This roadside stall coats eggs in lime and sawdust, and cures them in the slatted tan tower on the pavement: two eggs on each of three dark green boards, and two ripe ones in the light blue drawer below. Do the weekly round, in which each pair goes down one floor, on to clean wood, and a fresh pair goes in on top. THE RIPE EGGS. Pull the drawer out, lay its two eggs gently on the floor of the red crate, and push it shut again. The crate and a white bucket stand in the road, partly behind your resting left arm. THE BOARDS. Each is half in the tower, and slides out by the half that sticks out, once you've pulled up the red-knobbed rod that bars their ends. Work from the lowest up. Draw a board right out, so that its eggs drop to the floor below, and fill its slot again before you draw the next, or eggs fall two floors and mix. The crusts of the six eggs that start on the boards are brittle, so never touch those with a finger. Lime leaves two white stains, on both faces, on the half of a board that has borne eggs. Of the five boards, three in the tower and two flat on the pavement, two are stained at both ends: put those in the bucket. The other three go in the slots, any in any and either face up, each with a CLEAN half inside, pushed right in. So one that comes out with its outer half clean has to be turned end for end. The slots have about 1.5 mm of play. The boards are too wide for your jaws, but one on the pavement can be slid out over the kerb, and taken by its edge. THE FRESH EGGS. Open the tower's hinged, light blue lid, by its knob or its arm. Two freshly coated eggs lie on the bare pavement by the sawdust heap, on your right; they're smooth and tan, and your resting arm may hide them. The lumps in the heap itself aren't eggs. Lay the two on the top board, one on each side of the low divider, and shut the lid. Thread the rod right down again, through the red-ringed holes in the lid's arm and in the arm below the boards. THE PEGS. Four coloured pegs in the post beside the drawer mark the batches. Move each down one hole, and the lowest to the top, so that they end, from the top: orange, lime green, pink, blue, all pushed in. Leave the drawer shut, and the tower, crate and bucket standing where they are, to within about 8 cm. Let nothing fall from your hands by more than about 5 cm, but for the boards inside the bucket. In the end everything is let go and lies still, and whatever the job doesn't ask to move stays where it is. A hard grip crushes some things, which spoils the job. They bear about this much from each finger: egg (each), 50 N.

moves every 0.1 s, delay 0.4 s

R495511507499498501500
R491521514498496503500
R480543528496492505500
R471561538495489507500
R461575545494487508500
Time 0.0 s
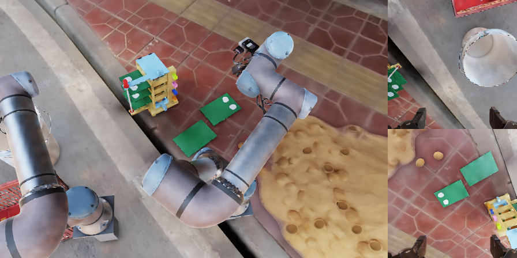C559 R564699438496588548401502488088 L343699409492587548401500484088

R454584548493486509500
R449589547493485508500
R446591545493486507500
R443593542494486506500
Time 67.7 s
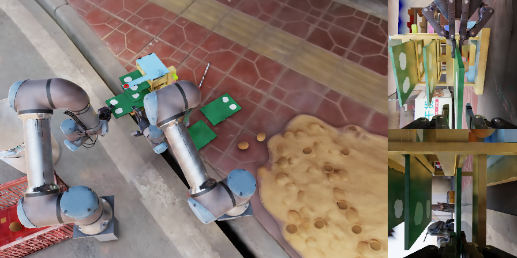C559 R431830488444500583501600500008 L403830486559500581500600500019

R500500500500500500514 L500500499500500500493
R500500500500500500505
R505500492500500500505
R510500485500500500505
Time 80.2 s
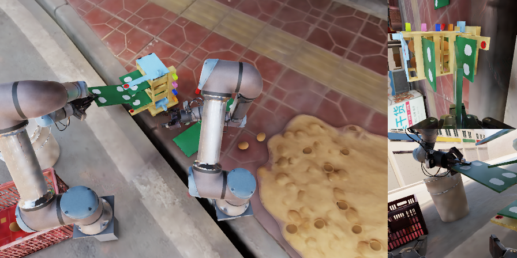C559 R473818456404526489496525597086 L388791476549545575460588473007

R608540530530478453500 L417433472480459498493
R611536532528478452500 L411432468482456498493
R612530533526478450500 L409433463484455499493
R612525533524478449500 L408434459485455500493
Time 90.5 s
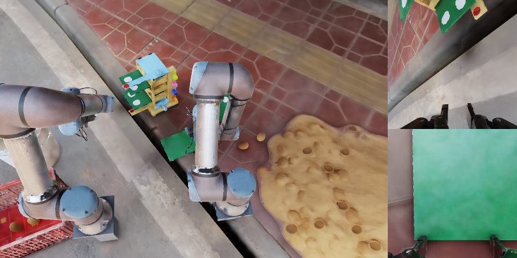C559 R533853450511599506459499591087 L376803459489569572515573433028

R505499505
R504499503
R502499502
hold
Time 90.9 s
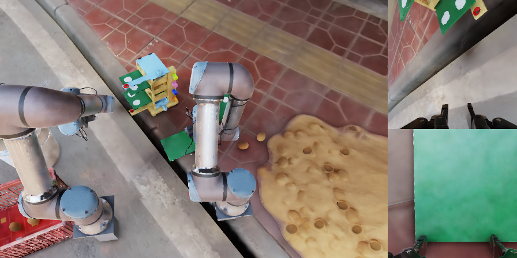C559 R533853450511599506459499591086 L376803459489569572515573433028

hold
hold
hold
hold
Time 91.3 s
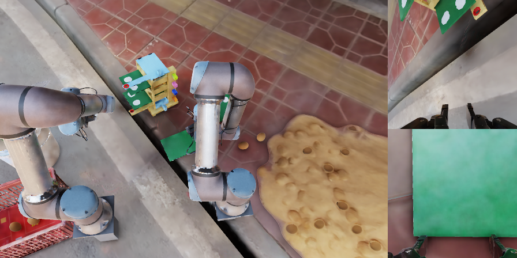C559 R534853451511599506458499591086 L376803459489569572515572433028

R503501501
R507501503500499501500
R510501504499498501500
R511502505499497501500
R508503504
R505503502
R500503499
R496502497
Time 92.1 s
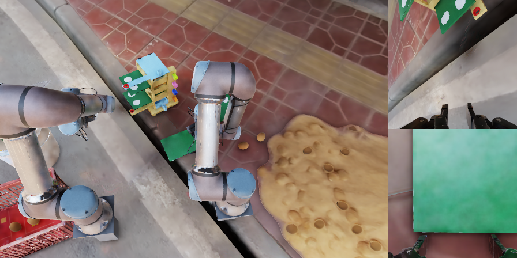C559 R535853452511599506457499591086 L376803459489569572515572433028

R491502494500501500500
R488502491
R485503487500504500500
R484503485500505500500
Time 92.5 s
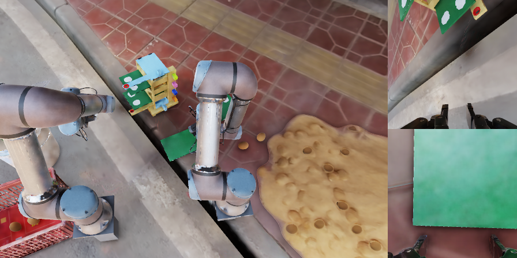C559 R537853453510599506456499590086 L376803459489569572515572433028

R484503484500506500500
R484502484500506500500
R485503484500505501500
R486503485500505501500
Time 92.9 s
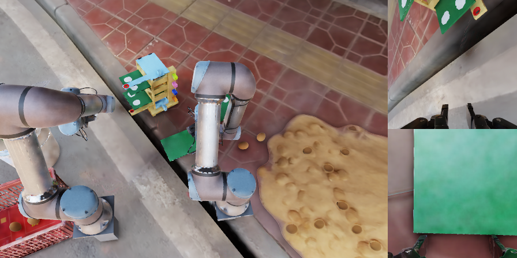C559 R534854451510599506457499590086 L376803459489569572515572433028

R500500500500500500500
hold
R503500503
R503500503
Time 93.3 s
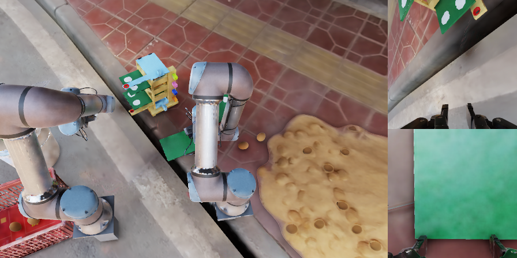C559 R532854449511599506461499592087 L376803459489569572515572433028

R502500502
hold
hold
hold
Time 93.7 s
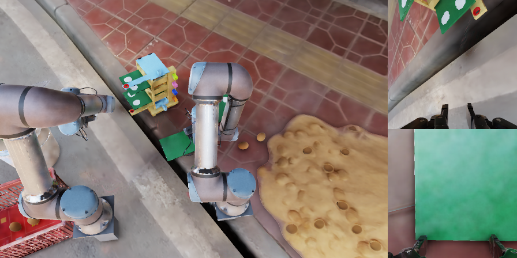C559 R532853449511599506461499592086 L376803459489569572515572433028

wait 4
R503500501500499500500
R507500504499498500500
R510500505499497500500
R512500507499497501500
R509500505499497501500
R506500504
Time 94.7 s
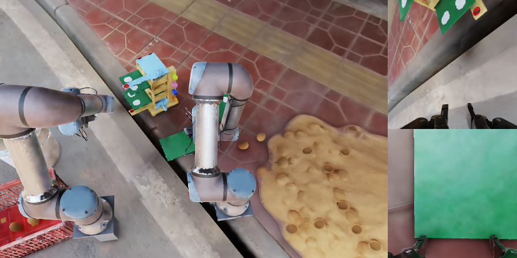C559 R532853449511599506460499592086 L376803459489569572515572433028

R500501501
R496501499
R491501495500501500500
R487501492500502500500
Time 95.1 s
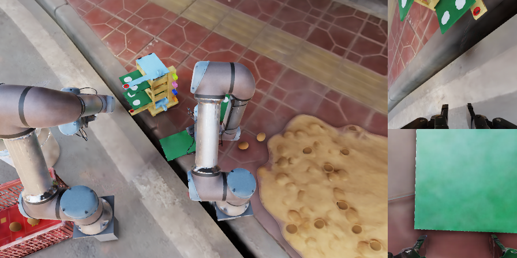C559 R535854450511599505458500591086 L376803459489569572515572433028

R485502489500504500500
R485502486500505500500
R486502486500505500500
R488502486500505500500
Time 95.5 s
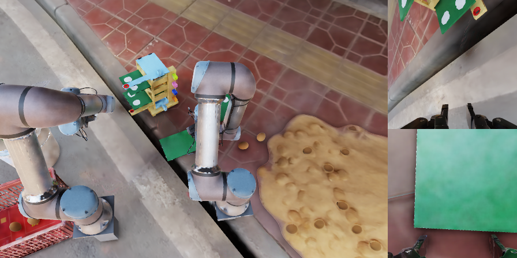C559 R534854450510599505458500591086 L376803459489569572515572433028

R490502488500504500500
R492502489500504500500
R494502491
R496502494
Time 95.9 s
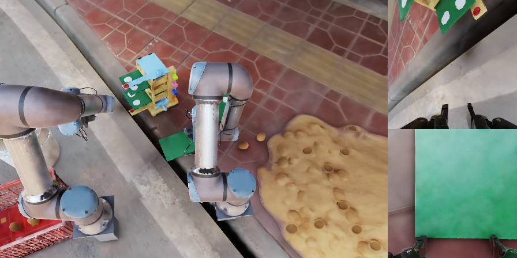C559 R531854448511599505461499592086 L376803459489569572515572433028

R497502495
R498502496
R498502497
R499502497
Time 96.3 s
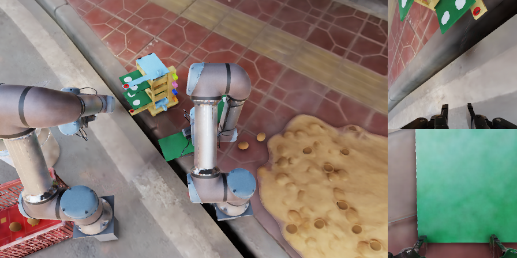C559 R529854446511599506464499593087 L376803459489569572515572433028

R499501497
R499501497
R503490499 L510507498503503498500
R507478500 L521514497505506497500
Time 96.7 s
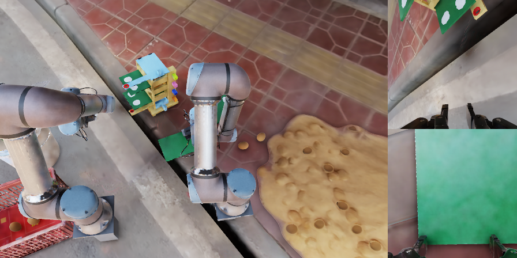C559 R529854446511599506465499594087 L376803459489569572515572433028

R510469502 L543528492509513494500
R511464505 L561539487512518493500
R509472503 L576546481515523491500
R506481502 L585550476517526491500
R503489501 L591549470518529490500
R501495500 L594547466519531491500
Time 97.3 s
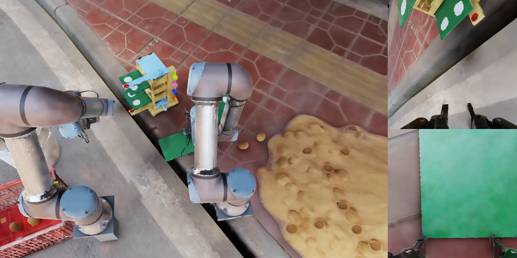C559 R530850446511599505465499594086 L380806458494566575514575435028

R500497500 L596543462520532491500
L597539458521533491500
L597534455523534491500
L597531452524534491500
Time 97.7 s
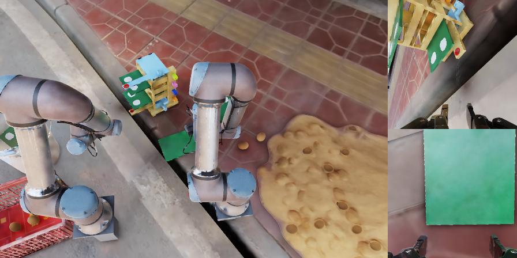C559 R532844446511599505465499594086 L400818454515555582508582444028

L597527450527535491500
L597525447529535491500
L593522446531533491500
L588520444532532490500
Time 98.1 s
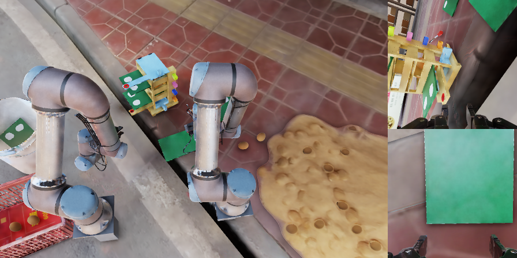C559 R532844446511599505465499594086 L423828445541538583501591458028

L572516452528526491500
L556512459524521492500
L536508471516514494500
L521505481510509496500
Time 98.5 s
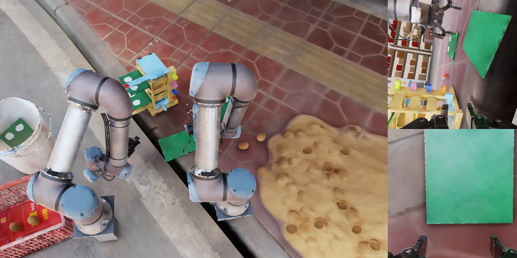C559 R532844446511599505465499594086 L446835434566515574499598480028

L511503489505505498500
L506502494502502499500
L503501497
L502501498
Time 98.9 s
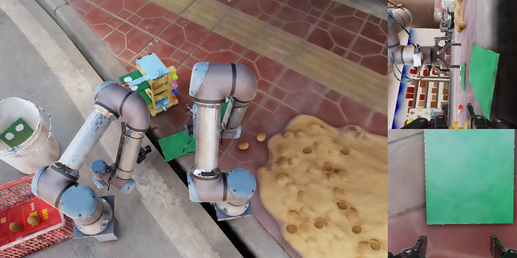C559 R532844446511599505465499594086 L461838424579496561504600501028

hold
hold
hold
hold
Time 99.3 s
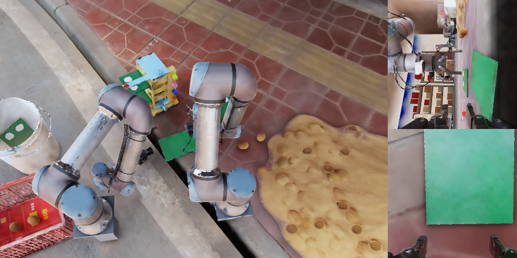C559 R532844446511599505465499594086 L463839422581493558506600504028

hold
hold
L503507502
L507514504
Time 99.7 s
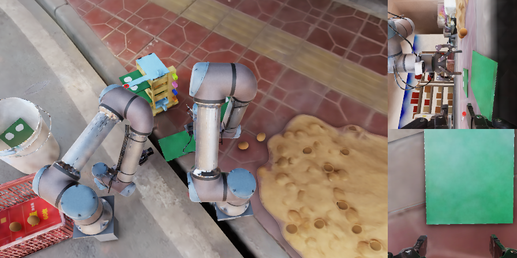C559 R532844446511599505465499594086 L463839422581493559506600504028

L516530509500499500500
L525544513500498500500
L532547518
L537547521500497500500
L537535523
L537523524
L532513522
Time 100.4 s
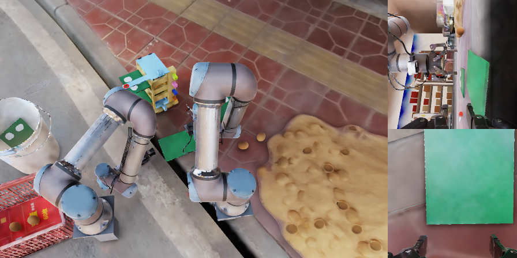C559 R532844446511599505465499594086 L466845423580493559506600503028

L528506520
L520501515
L513499510
L508499506
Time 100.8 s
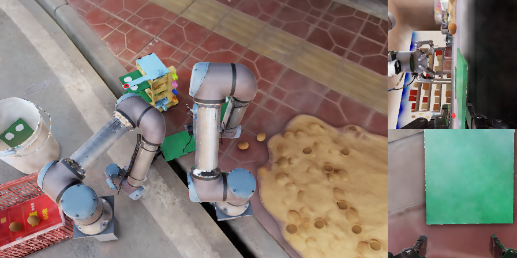C559 R532844446511599505465499594086 L475854429579494561506600503028

L505499503
L503499502501500500472
L501499501501500500472
L499499500500500500472
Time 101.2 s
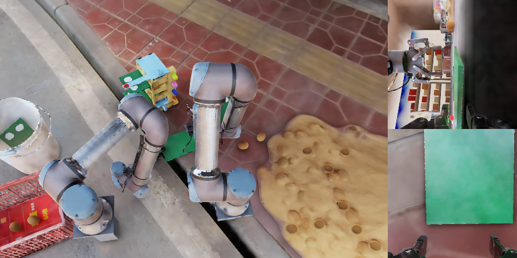C559 R532844446511599505465499594086 L480855432579494561505600503028

hold
L498500499500500500486
L498500499500500500493
L499500499500500500493
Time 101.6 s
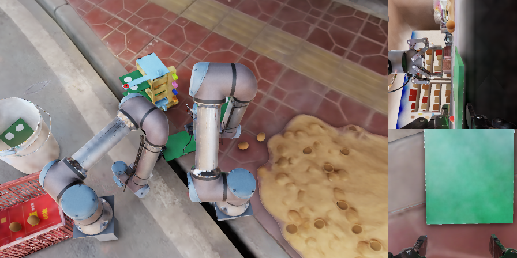C559 R532844446511599505465499594086 L481855433579493561506600504021

L499500499500500500493
hold
hold
hold
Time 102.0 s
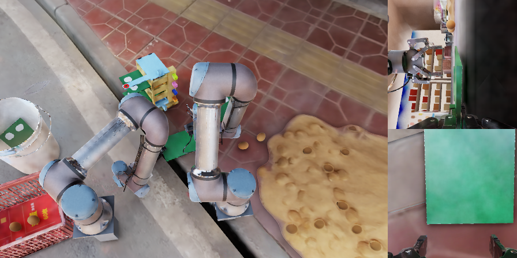C559 R532844446511599505465499594086 L481855433579493561506600504007

L499488499
L497475500
L487457501500499500493
L476443503500498500493
L454439505499495501493
L436438507499493501493
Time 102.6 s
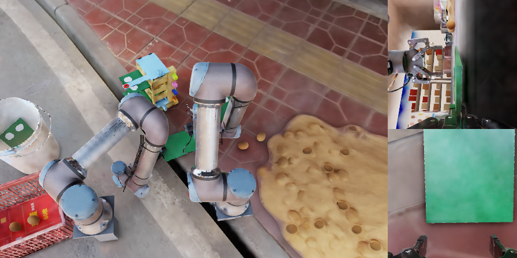C559 R532844446511599505465499594086 L481854433579493561505600504007

L419440509498491502493
L409442509498490502493
L403443510498490502493
L400443509498489502493
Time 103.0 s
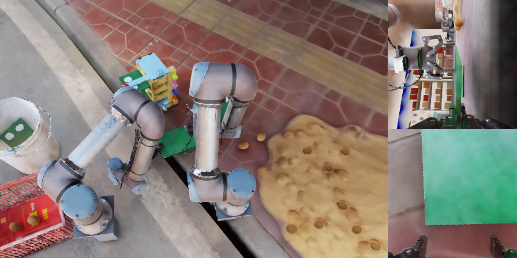C559 R532844446511599505465499594086 L475842433578494563505600504007

L400447514498490502493
L402450519498490502493
L409459531499492502493
L415466542499493502493
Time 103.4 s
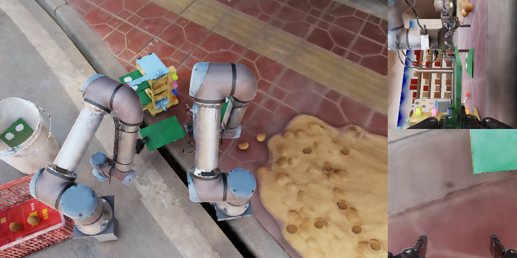C559 R532844446511599505465499594086 L454828436573496569503600502007

L426476555500496501493
L435484564500497501493
L443490571
L448494574
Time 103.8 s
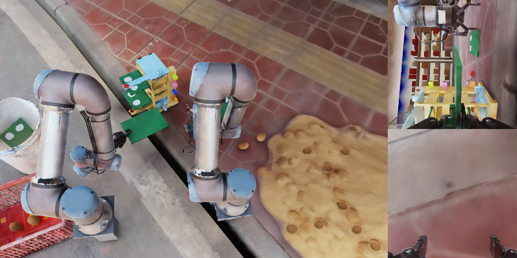C559 R532844446511599505465499594086 L431817441567499574501600501007

L451497577
L453498577
L461501571
L469501565
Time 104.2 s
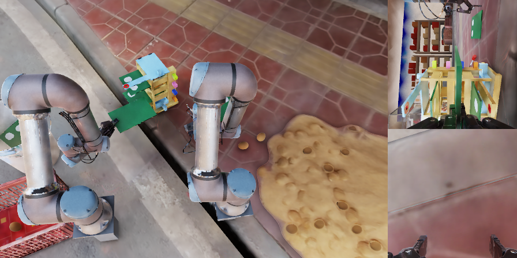C559 R532844446511599505465499594086 L415813455565500576501600500007

L484502553
L498502542
L503502528
L505501518
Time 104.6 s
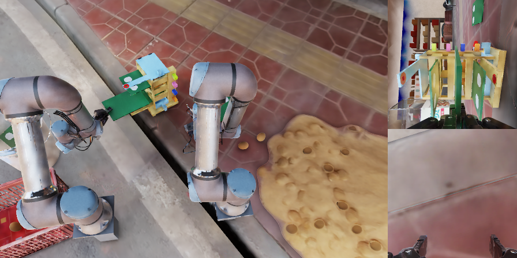C559 R532844446511599505465499594086 L405813473564499577500600500007

L504500511
L502500506
L501500504
L501499503
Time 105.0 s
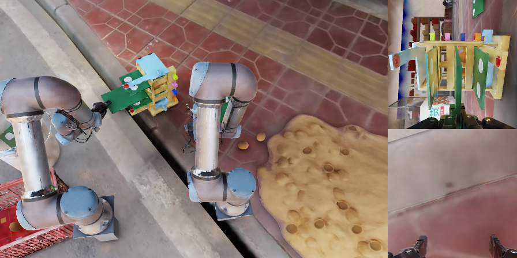C559 R532844446511599505465499594086 L402814483564499576500600500007

L500499502
hold
hold
hold
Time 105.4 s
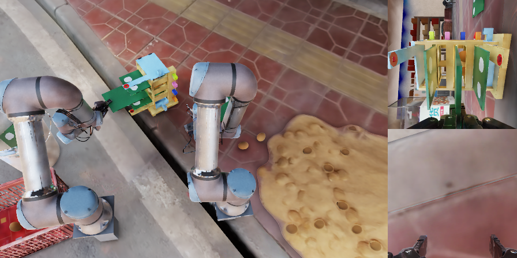C559 R532844446511599505465499594086 L403814485564499576500600500007

hold
L504500503
L508500506501501499493
L514500509
L518500512
L519501512
L519501512
